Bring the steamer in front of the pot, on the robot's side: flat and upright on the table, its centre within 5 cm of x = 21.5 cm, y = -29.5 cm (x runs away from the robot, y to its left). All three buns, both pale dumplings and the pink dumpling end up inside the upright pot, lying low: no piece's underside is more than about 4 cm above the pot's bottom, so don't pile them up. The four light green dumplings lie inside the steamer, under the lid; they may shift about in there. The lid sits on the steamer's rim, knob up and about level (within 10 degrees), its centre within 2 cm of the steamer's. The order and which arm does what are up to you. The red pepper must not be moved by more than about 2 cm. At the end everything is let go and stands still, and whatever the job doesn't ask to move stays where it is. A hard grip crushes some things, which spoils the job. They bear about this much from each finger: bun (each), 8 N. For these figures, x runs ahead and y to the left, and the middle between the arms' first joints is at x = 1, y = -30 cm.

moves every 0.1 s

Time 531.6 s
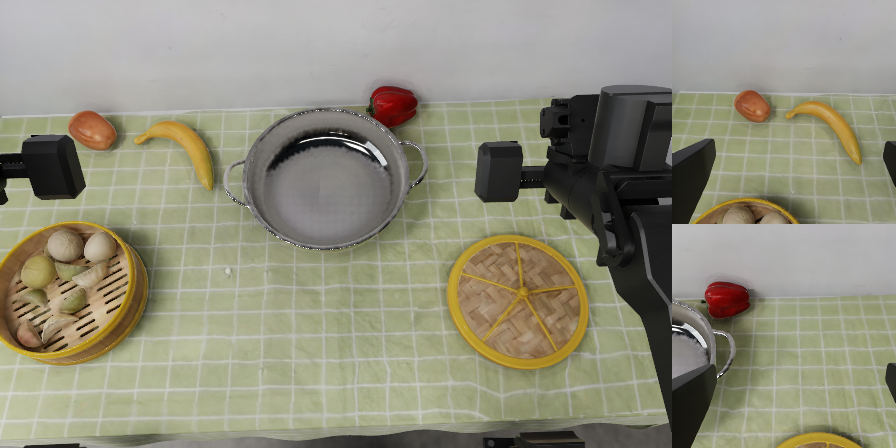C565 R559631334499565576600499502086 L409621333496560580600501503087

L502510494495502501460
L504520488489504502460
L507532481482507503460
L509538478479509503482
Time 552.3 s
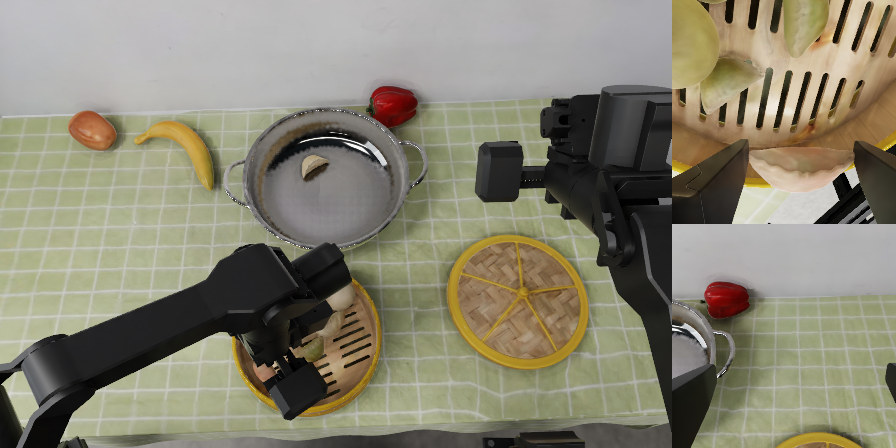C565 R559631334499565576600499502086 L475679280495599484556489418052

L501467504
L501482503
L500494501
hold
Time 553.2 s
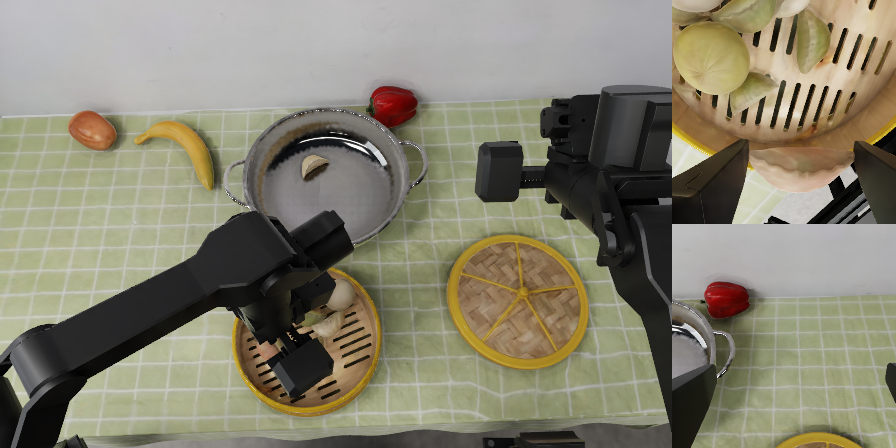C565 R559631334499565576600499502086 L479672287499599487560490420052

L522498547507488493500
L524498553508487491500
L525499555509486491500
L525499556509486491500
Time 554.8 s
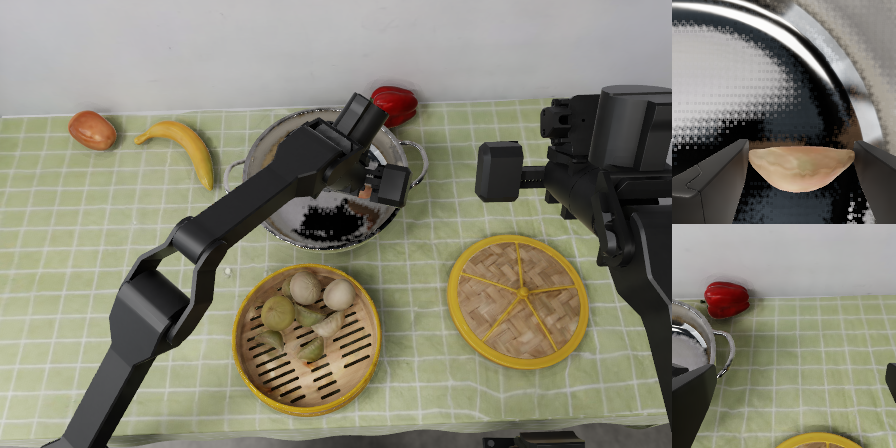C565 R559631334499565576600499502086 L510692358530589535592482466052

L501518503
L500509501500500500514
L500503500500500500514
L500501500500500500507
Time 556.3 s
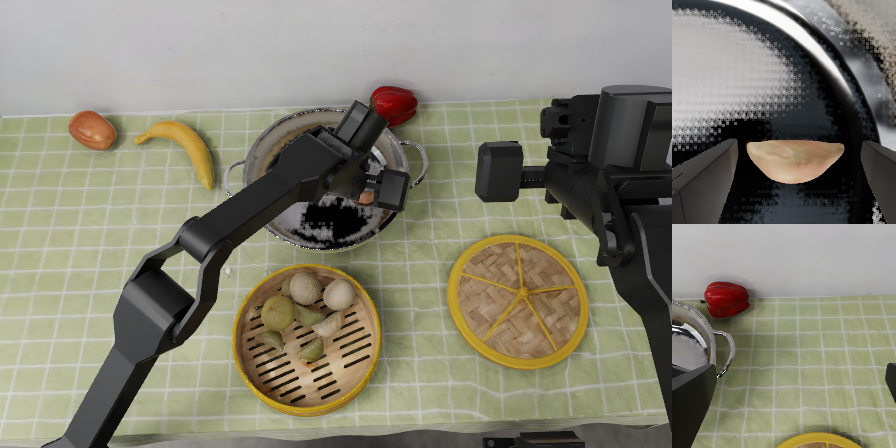C565 R559631334499565576600499502086 L511695358530589534592482466064

L498473497
L494459490500502501500
L490451485499503501500
L482458471495508506500
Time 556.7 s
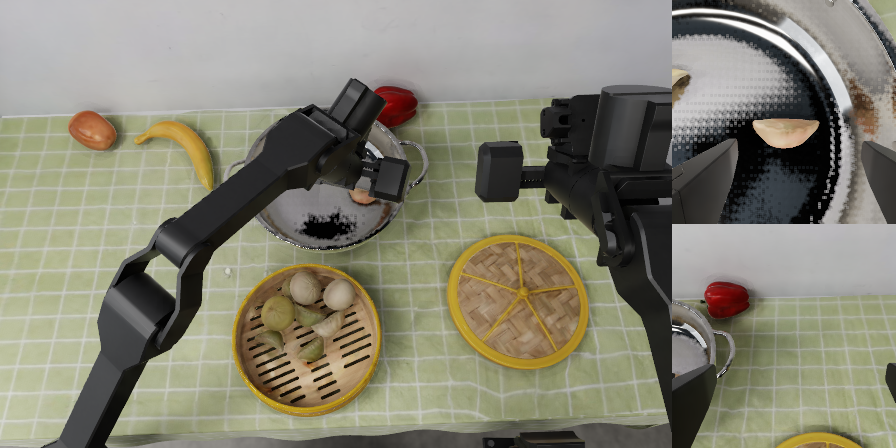C565 R559631334499565576600499502086 L507679353529590533592483464064

L475466460493512511500
L471484450491514512500
L470495447492513511500
L468502447492512511500
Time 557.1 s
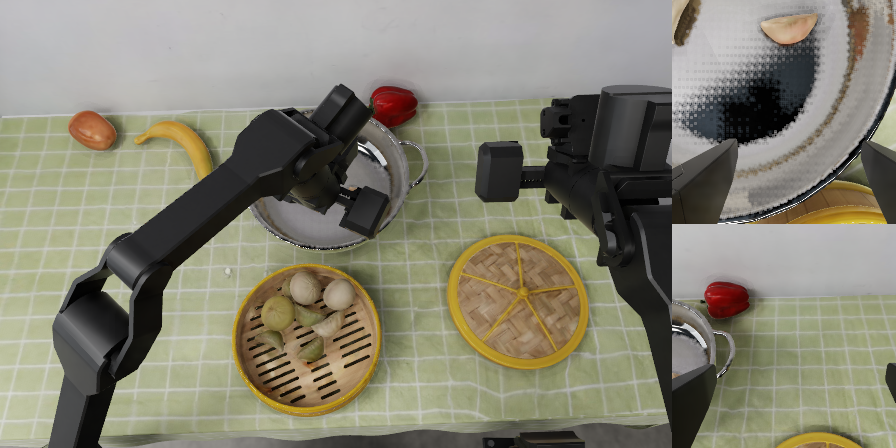C565 R559631334499565576600499502086 L496673334520596517586492449064

L468503447493512510500
L469504447493511510500
L469505447493511510500
L472506453494511509500
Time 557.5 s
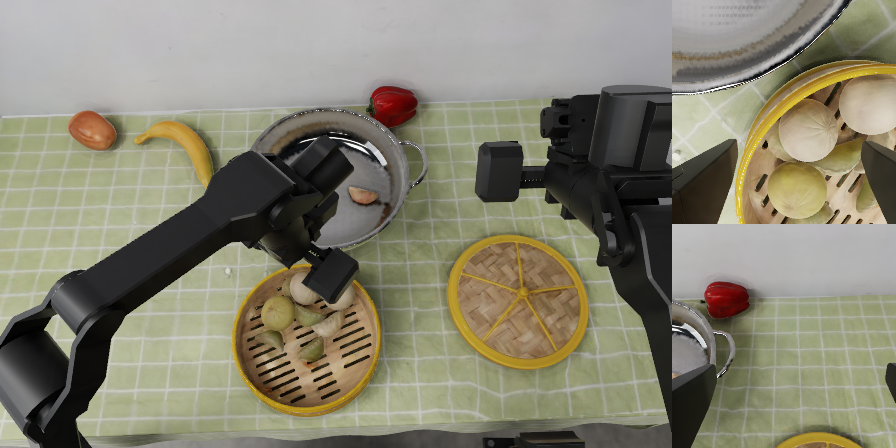C565 R559631334499565576600499502086 L484674313508599505577497437064

L475507459495510508500
L481507469496507506500
L485505476496505505500
L492503488498503502500
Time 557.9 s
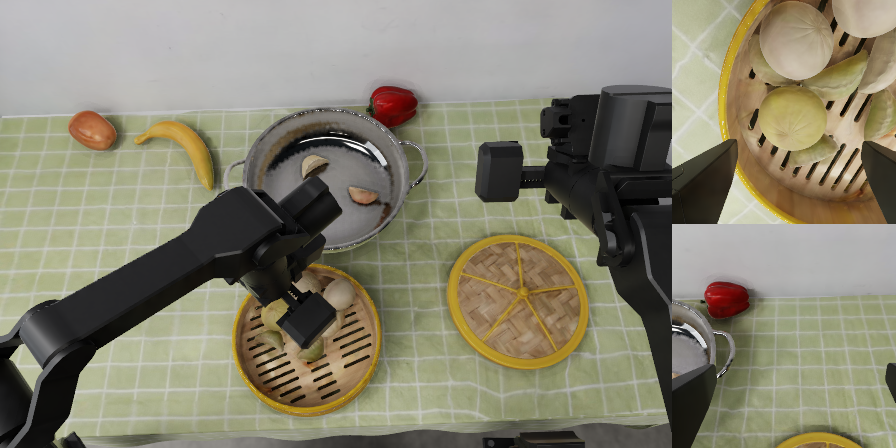C565 R559631334499565576600499502086 L477676301501600499571499430064

L498501496
hold
hold
hold
L500509500503500504500
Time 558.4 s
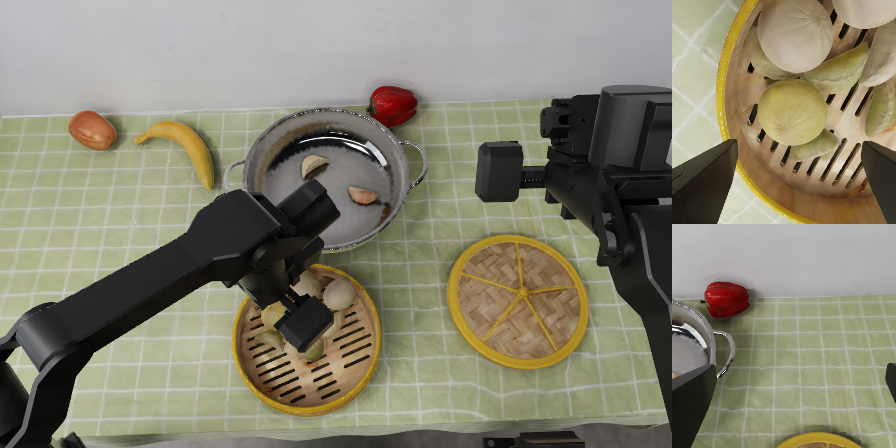C565 R559631334499565576600499502086 L476676300501600500570500429064

L501518500507501507500
L500527501506501506500
L500530501503500503500
L499525502
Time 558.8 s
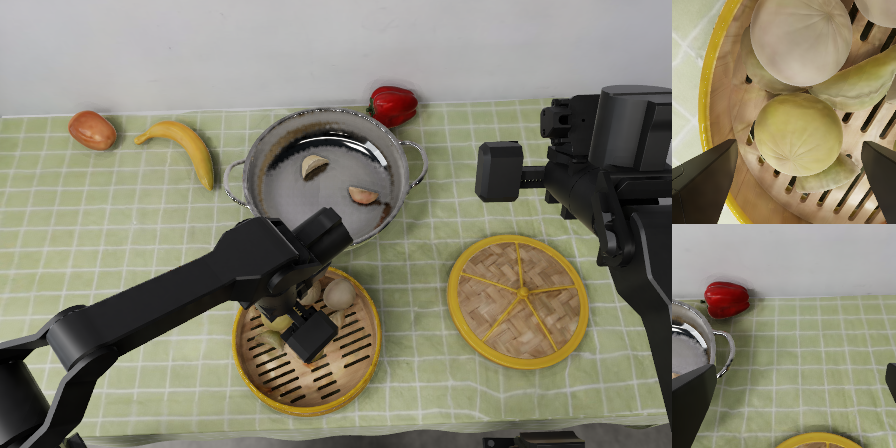C565 R559631334499565576600499502086 L476686301494600506570509429064

L499518502
L499513501
L499511501
L500507500500500501495
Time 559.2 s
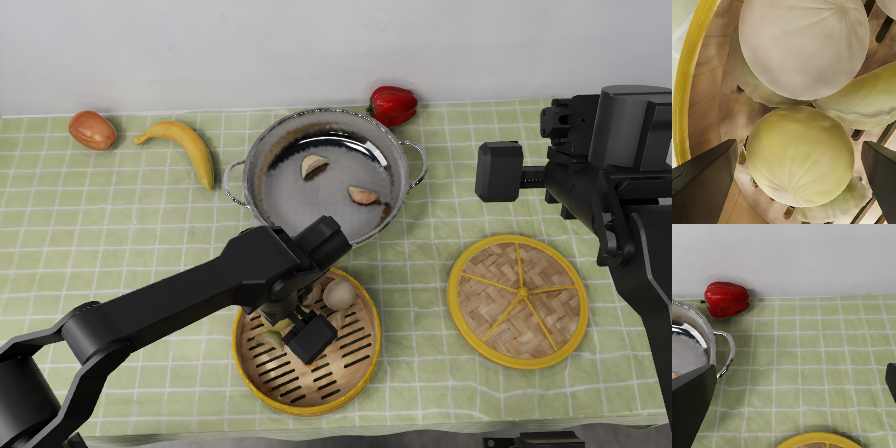C565 R559631334499565576600499502086 L476692301494600506570509429063

L500503500500500501495
L500500500500500500495
L500499500500500500495
L500500500500500500495
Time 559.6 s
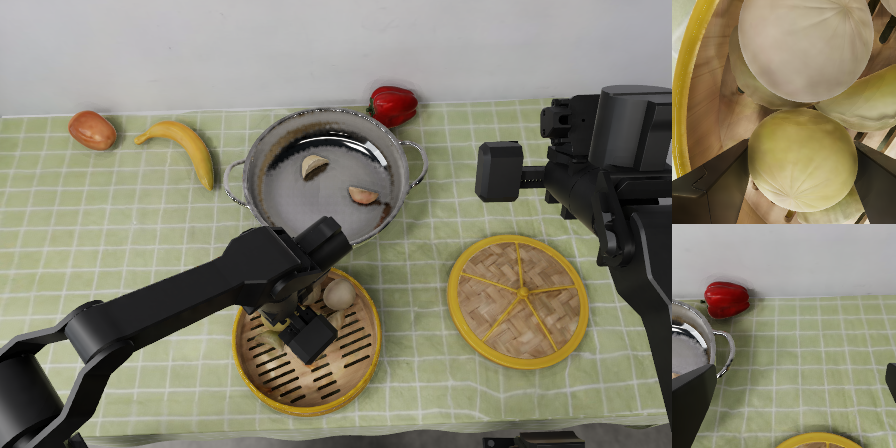C565 R559631334499565576600499502086 L476692301493600507570509429050

L500500500500500500496
L500500500500500500495
hold
hold
